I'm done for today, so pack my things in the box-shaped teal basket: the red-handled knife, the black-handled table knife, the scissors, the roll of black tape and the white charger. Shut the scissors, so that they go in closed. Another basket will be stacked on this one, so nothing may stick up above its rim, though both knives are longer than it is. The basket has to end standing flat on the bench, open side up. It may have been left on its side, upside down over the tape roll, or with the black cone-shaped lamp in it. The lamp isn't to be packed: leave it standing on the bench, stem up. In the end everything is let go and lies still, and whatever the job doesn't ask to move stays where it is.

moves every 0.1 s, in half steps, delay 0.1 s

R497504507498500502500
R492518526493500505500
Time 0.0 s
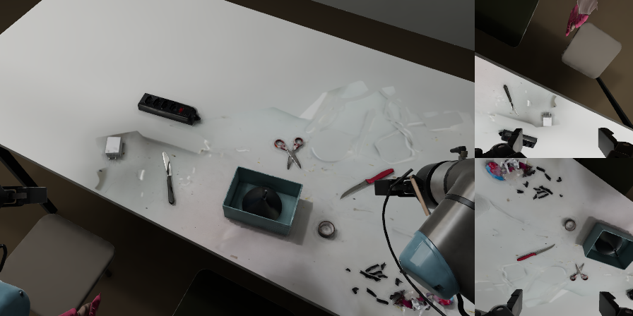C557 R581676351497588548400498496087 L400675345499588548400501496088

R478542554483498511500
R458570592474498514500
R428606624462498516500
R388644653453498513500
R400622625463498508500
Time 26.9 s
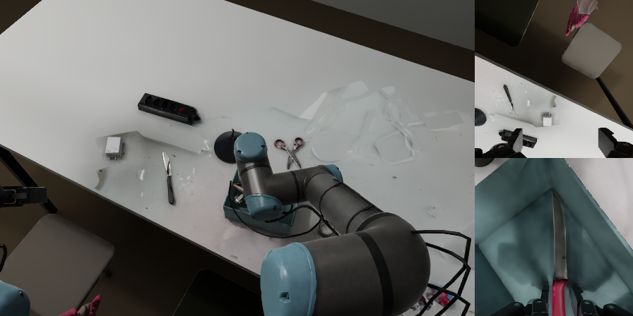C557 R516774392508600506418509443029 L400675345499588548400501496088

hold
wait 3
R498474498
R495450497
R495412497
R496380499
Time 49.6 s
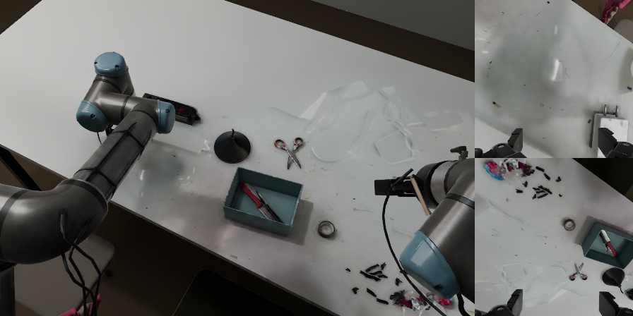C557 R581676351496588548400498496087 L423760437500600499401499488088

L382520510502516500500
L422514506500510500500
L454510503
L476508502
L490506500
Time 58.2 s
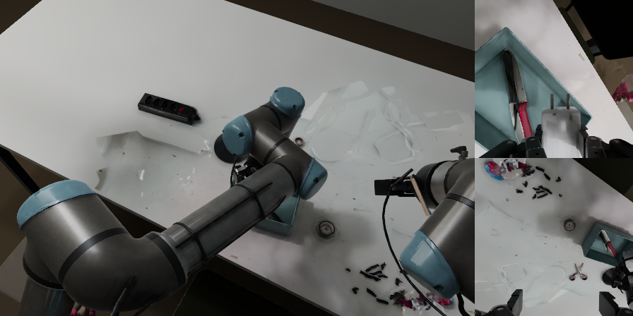C557 R581676351496588548400498496087 L509746388473595487415470457042

L502496500
hold
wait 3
L500512502
L500522502
L500534502
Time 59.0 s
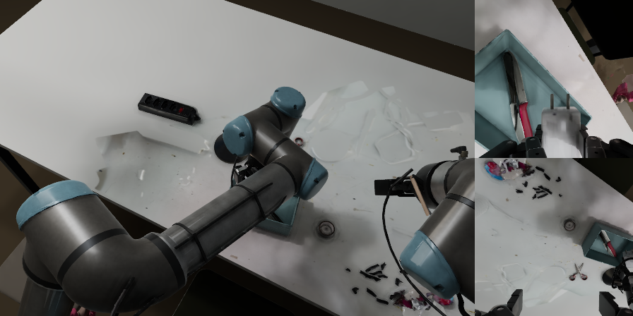C557 R581676351496588548400498496087 L509745388474596487415471457042

L498544500
L498550498
L498552498
L498552498
L498552498
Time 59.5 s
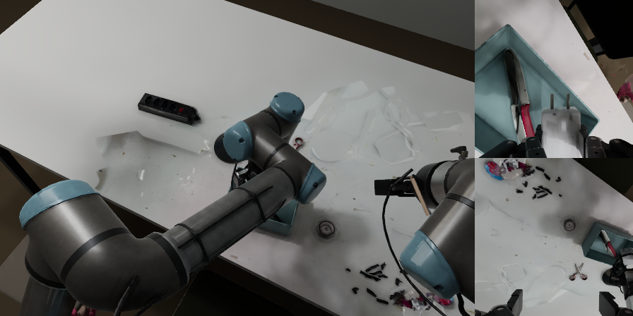C557 R581676351496588548400498496087 L510751388474596487414471457042

L498552498
L498552500
L498552500
L498552500
L498552498
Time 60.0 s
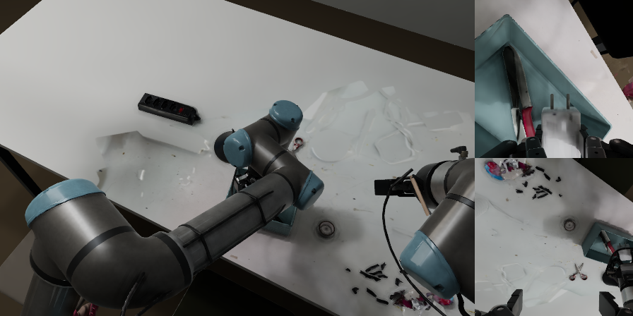C557 R581676351496588548400498496087 L510757388474596487414471457042

L498552498
L498548498
L498546498
L498542498
L498540498
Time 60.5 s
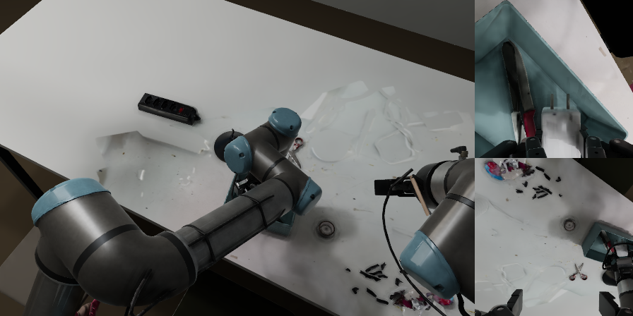C557 R581676351496588548400498496087 L510763388474596487414471457042

L498532498500500502514
L498524498500500502511
L498516498500500502511
L498512498498500502511
L498510498498500502508
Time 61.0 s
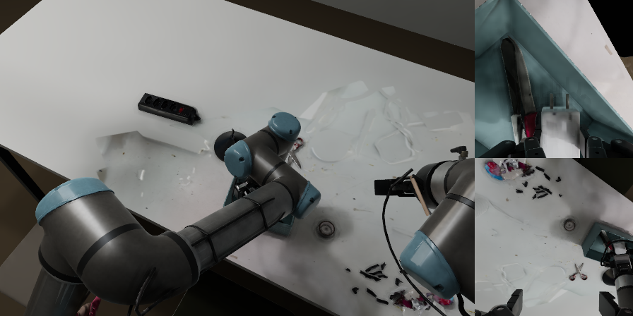C557 R581676351496588548400498496087 L510767388474596488414471457048

L498508498
L498504500
hold
hold
hold
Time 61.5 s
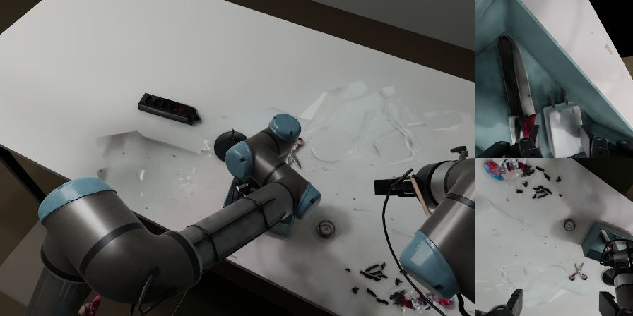C557 R581676351496588548400498496087 L509768388473595487415470457052

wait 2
L505474503
L509452505
L509414505
L509384505
L506374501502500498536
L504376499502500498536
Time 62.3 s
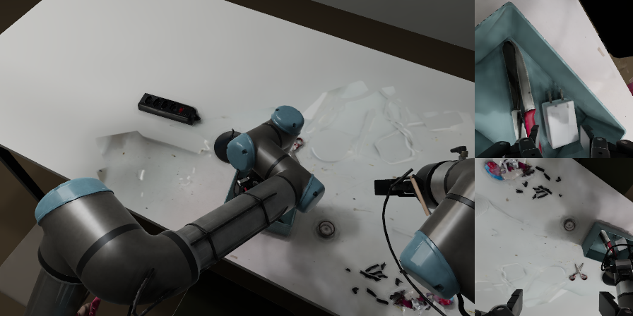C557 R581676351496588548400498496087 L510760388472595487415469457052

L502406500502500498536
L502436498500500498535
L502462498500500500520
L502480498500500500505
L502488500
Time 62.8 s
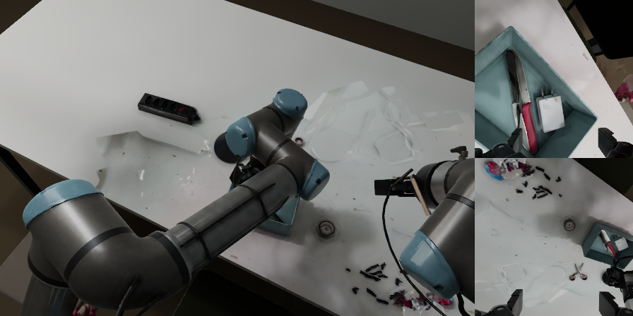C557 R581676351496588548400498496087 L510747388473595487415470457088

L502494500
L502496500
hold
hold
hold
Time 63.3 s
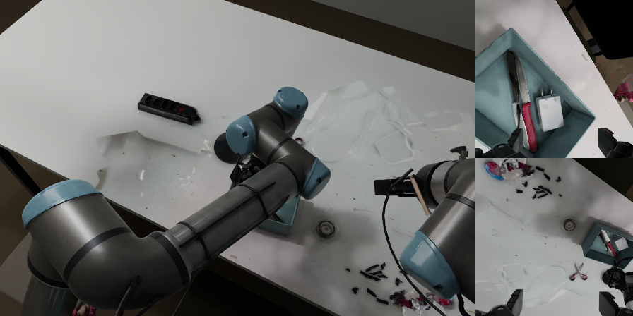C557 R581676351496588548400498496087 L511746388473595487415470457088

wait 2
L492494501
L473470506501502496500
L439434511504506489500
L397392516508510485500
L354352514513516480500
L311318507518520475500
L342352502515518479500
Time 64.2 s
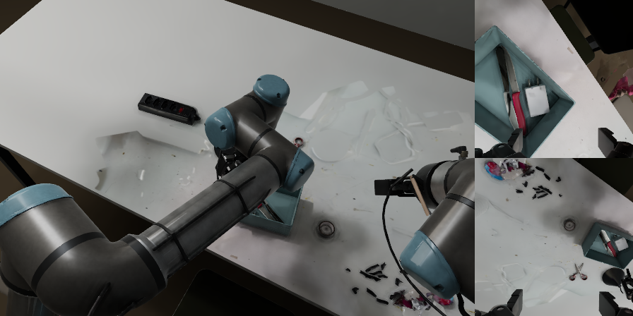C557 R581676351496588548400498496087 L500734390478597491411477460088

L314338488519520479500
L287328468525524480500
L323362471520518485500
L292350449526522484500
L270346426532524485500
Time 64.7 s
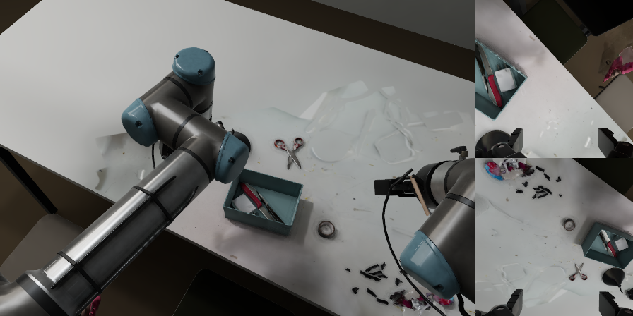C557 R581676351496588548400498496087 L472709388489599504406491468088

L312380434526520488500
L290376411531522489500
L280384388535524493500
L325412406528518496500
L315416387532520499500
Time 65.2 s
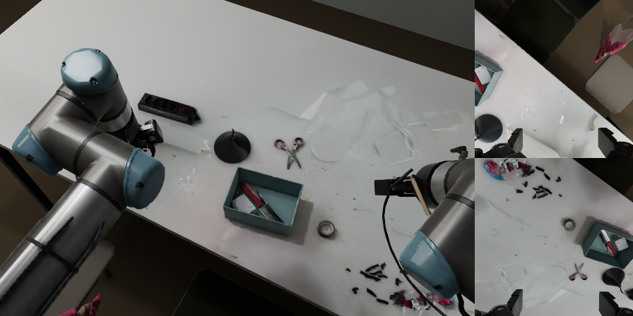C557 R581676351496588548400498496087 L441689377497598520402502479088

L316426373535520503500
L314434359537522504500
L323446353537520506500
L345460362534518509500
L376474382530514510500
